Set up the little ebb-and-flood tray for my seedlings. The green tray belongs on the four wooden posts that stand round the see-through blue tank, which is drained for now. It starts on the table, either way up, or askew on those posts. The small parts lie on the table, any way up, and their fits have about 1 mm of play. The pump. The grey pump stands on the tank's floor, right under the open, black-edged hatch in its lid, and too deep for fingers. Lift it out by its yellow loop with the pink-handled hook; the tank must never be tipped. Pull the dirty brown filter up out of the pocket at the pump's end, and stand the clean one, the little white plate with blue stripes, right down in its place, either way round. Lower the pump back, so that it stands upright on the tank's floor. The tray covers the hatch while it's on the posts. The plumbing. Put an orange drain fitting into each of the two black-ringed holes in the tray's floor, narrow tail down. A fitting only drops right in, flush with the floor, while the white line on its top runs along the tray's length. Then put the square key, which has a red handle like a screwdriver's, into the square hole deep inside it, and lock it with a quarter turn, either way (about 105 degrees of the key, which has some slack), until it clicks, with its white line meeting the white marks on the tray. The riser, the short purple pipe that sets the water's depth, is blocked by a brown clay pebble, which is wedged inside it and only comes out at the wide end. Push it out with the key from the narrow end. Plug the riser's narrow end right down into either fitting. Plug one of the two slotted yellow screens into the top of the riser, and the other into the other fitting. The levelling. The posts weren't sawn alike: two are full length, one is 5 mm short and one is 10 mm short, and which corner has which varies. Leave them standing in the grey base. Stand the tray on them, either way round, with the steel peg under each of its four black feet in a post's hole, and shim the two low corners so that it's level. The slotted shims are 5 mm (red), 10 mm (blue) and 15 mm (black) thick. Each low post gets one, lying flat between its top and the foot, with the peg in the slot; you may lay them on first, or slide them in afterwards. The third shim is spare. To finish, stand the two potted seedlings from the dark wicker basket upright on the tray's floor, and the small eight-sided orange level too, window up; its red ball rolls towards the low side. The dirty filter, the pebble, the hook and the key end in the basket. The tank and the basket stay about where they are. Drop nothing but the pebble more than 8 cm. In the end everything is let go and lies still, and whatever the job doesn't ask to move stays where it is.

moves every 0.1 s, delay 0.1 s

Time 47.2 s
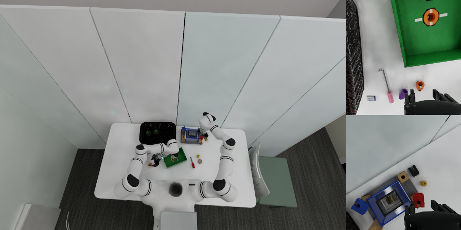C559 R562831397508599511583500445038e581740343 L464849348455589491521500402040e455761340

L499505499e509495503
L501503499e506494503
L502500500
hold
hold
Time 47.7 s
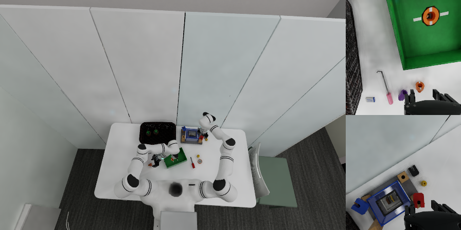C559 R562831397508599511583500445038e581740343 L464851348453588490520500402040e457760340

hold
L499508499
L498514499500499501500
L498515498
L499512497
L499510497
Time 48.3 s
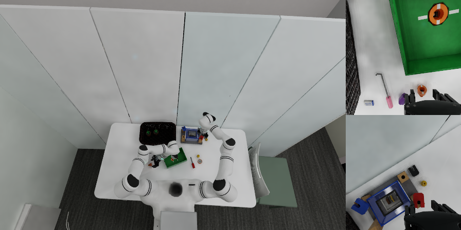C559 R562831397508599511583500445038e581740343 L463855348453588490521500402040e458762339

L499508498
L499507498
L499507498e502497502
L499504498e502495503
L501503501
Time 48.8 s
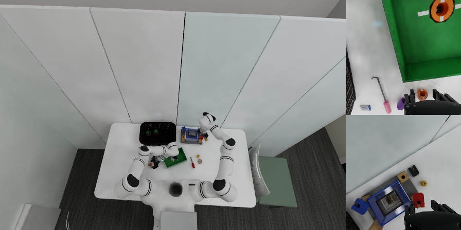C559 R562831397508599511583500445038e581740343 L462859347452587490521500402040e459762338

L499504501
L499505499
L500503499499500500460
L500502499499500500460
L501501498500500499472
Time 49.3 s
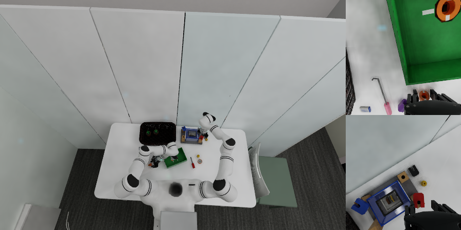C559 R562831397508599511583500445038e581740343 L462860348452587490521500402025e459762338

L502500498500500499478
L500501499500500500478
L500501499499500500478
hold
hold
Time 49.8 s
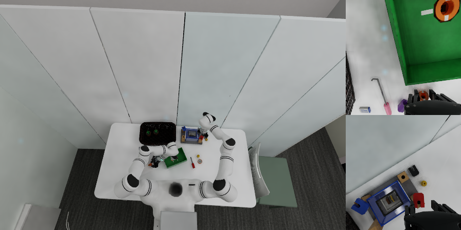C559 R562831397508599511583500445038e581740343 L462860348453587489521499402023e459762338

hold
hold
L503486502501500498490
L505472504502500497490
L507468516504498492490
L514473526507498486490
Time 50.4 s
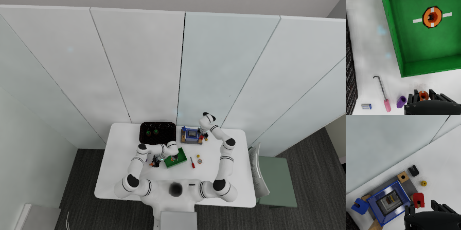C559 R562831397508599511583500445038e581740343 L466854348458590491521499402023e455759341

L516476528508497484490
L515478526508497485490
L516480524508498485490
L517482522507498484490
L517484520507497484490
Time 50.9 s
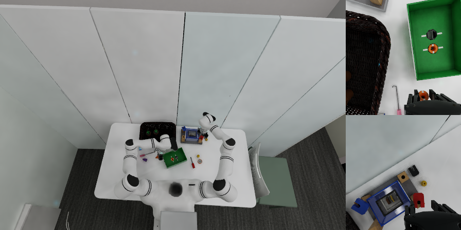C559 R562831397508599511583500445038e581740343 L478842359487599501524504403023e439752344

L516486518507497484490
L517489514507497484490
L516492512506497484490
L517495508506498483490
L517497507506498483490
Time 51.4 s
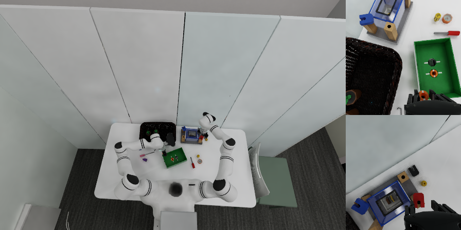C559 R562831397508599511583500445038e581740343 L490836366519598512529506405023e425754339

L517501503505498484490
L518503501505497483490
L519506497505498483490
L519508495505498483490
L520510492504498483490
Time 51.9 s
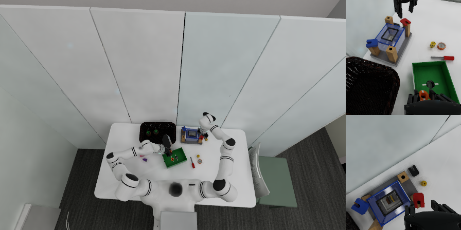C559 R562831397508599511583500445038e581740343 L501836367548585521533505406023e414763325

L520511490504498483490
L518512490504498484490
L515512491503498486490
L512510493501498489490
L507510497500498493490
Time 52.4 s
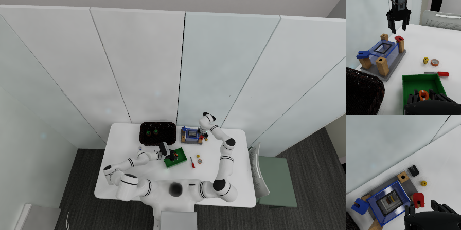C559 R562831397508599511583500445038e581740343 L511841362569567527535501406023e411771310

L502510499500499497490
L500509499
L501508499
L501507500500500499490
L500505499
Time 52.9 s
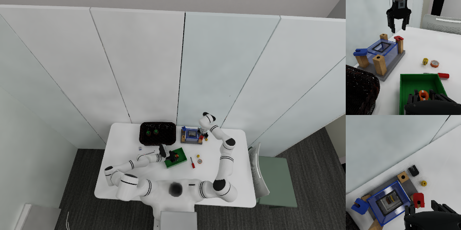C559 R562831397508599511583500445038e581740343 L513845361572563528537499407023e412772310

L499504500
L498506501
L498508500
L499505500
L500502500
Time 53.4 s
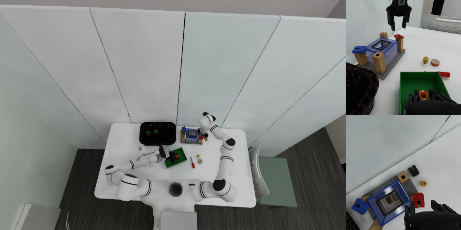C559 R562831397508599511583500445038e581740343 L513847361573562528537499407023e412772311

hold
hold
L499502500
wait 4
L499502499
L499504499501500500490
